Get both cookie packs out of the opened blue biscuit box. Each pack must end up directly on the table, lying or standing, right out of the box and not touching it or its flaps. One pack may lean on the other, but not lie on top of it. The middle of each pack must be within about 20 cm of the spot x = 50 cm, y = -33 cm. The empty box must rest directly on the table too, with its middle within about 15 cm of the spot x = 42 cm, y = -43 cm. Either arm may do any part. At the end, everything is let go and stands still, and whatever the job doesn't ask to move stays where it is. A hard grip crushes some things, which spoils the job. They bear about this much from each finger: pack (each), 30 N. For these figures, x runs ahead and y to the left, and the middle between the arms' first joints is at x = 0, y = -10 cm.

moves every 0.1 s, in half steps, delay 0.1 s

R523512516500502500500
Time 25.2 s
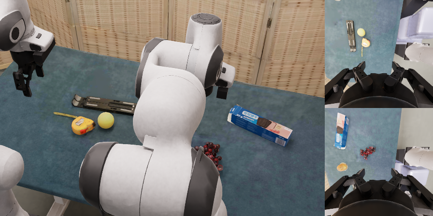C546 R523726455498600497475497403085e495639343 L402725487501600498480498402085e375639373

R544524531500506500500
R567538545500508500500
R563538538496506499500
R570544542494506500500
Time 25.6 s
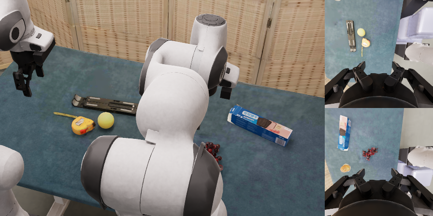C546 R527728458497600500472500404085e496637346 L402725487501600498480498402085e375639373

R574544547494504500500
R580546554496504499500
R567538543
R568540543495504497500
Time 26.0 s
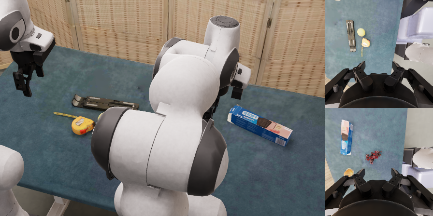C546 R536733464497600500468499405085e499634356 L402725487501600498480498402085e375639373

R571542546495504497500
R579544550497504497500
R565538540
R570542540496504499500
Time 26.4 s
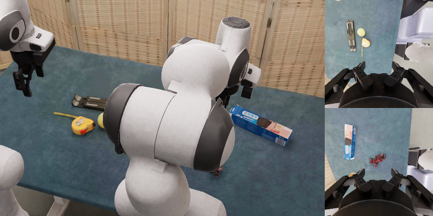C546 R544738470498600501465500406085e503632367 L402725487501600498480498402085e375639373

R573544544496504499500
R581548550496504499500
R566540541
R569546545496502499500
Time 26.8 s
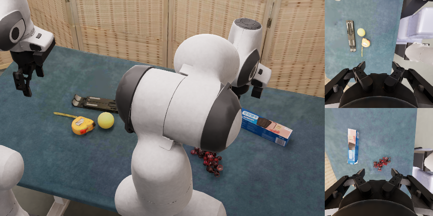C546 R553743476498600500461500408085e507631377 L402725487501600498480498402085e375639373

R570548549498504499500
R576552553498506499500
R562544543
R565548544498504501500
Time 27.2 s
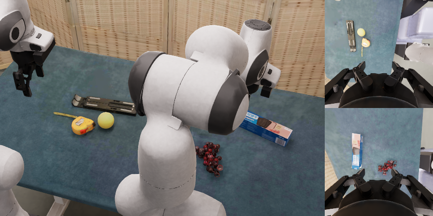C546 R562748482499600500458500409085e512632388 L402725487501600498480498402085e375639373

R568550547499504502500
R573554552499506502500
R558544544
R561550547499504504500
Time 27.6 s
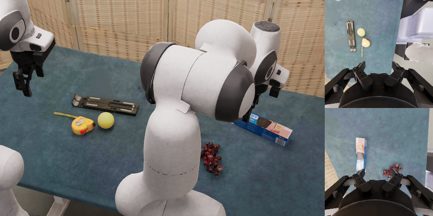C546 R571754487500600499455499411085e516635397 L402725487501600498480498402085e375639373

R562552551501506504500
R570558555501506504500
R556548544
R559554546501504502500
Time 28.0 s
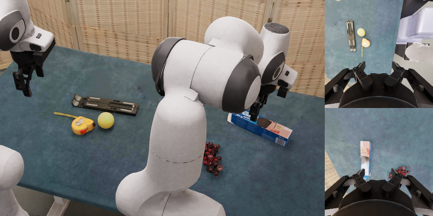C546 R579759493500600499452499412085e521639407 L402725487501600498480498402085e375639373

R562558549501506502500
R562560551502506501500
R556554544
R548556538501504502500
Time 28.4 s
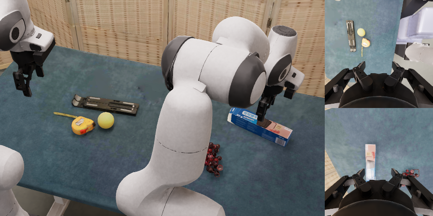C546 R587766498500600500449500414085e526644415 L402725487501600498480498402085e375639373

R538554531
R531548529501504504500
R526544524
R523538521
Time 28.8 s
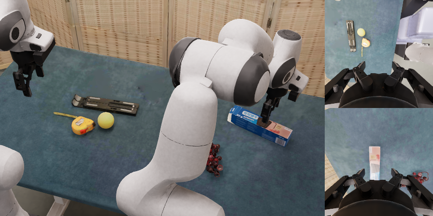C546 R592772502500600499447499415085e529650421 L402725487501600498480498402085e375639373

R520532519
R518530518502502501500
R517528516
R515528515
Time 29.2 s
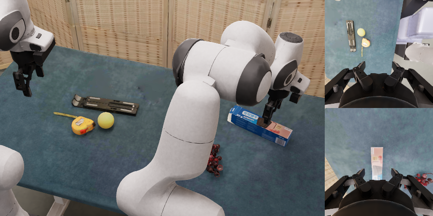C546 R594775503500600499446500416085e531652423 L402725487501600498480498402085e375639373

R515528515
R512524513
R510518512
R507516509
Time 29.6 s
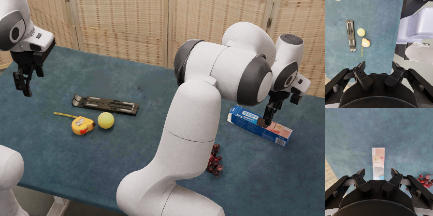C546 R596777504501600499446500416085e532654425 L402725487501600498480498402085e375639373

R506512507
R504512507
R504512507
R504512505
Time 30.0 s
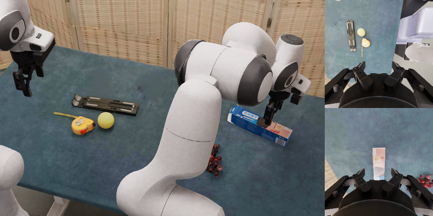C546 R596778505500600500445500416085e532654425 L402725487501600498480498402085e375639373

R504510505
R503506503
hold
hold
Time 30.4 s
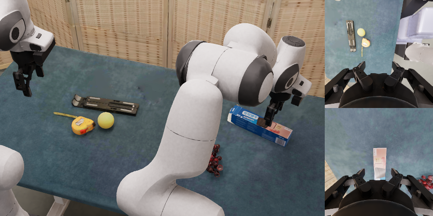C546 R597779505500600500445500416085e533656426 L402725487501600498480498402085e375639373

R496496501
R496496499
R496498499
R496498499
R495498497
R497498497
R497498497
R499498496
R498526494
R498550492
R497568490
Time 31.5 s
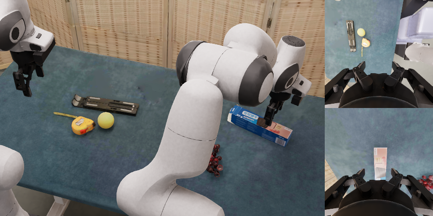C546 R597780506500600500446500416085e533656427 L402725487501600498480498402085e375639373

R500576492
R500570494
R501558498
R502544499
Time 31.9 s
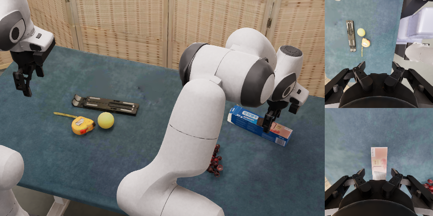C546 R596789504499600500445499416085e535659429 L402725487501600498480498402085e375639373

R502532501
R503526503
R503524503
R503526503
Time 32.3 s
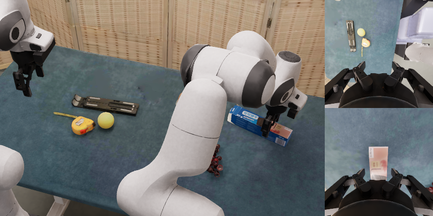C546 R596793504499600500445499416085e536662431 L402725487501600498480498402085e375639373

R503528503
R503524503
R503520503
R505514505
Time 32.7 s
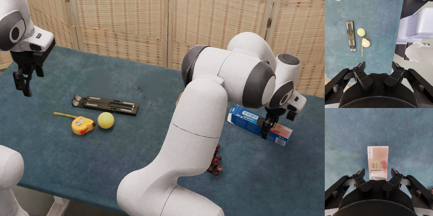C546 R596796504499600500445499416085e537663431 L402725487501600498480498402085e375639373

R505510505
R505508505
R505508505
R504508505
